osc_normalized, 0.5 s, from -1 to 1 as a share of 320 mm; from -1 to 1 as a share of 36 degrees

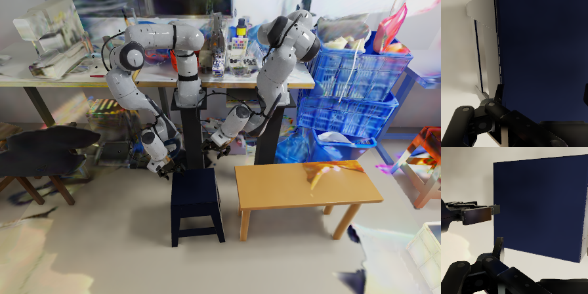R -375 139 -157, 12 44 -89, 9 -90 -44, 88. L -371 338 -323, 10 -26 -96, 3 -96 27, 88. Camera -1305 118 750, 74 -3 -67, -4 -100 0

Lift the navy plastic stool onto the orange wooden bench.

[0.034, 0.012, -0.388, -0.049, -0.049, 0.021, -1.00, 0.001, 0.003, 0.001, 0.000, 0.000, 0.000, -1.00]
